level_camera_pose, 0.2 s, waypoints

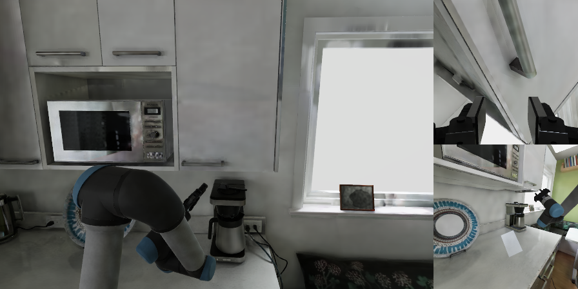R -56 350 880, 59 -48 65, 24 -66 -71, 32. Camera 803, 0 19 98, 100 0 0
R486587470559452565524434429032

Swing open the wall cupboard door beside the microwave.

R489583474541431560511438422032
